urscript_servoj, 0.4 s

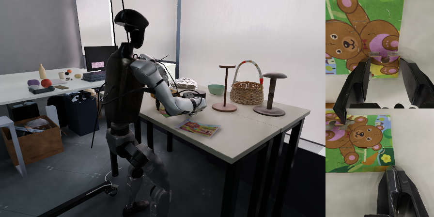R joints -34 -33 22 20 8 6 62, 306 -52 11, 19 82 -54, 98 -20 4, 0. L joints -95 36 -93 -17 -57 68 -30, 222 55 22, -4 0 -100, -99 15 4, 40. Camera -397 -835 400, 54 77 -33, 82 -58 0
servoj([-0.6019, -0.5770, 0.3802, 0.3455, 0.1370, 0.1032, 1.0738]) # right
rq_move(255) # right
servoj([-1.6504, 0.6266, -1.6254, -0.3028, -1.0034, 1.1912, -0.5237]) # left
rq_move(133) # left

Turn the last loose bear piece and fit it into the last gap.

servoj([-1.6385, 0.6081, -1.6319, -0.2752, -0.9882, 1.1769, -0.5209]) # left
rq_move(141) # left
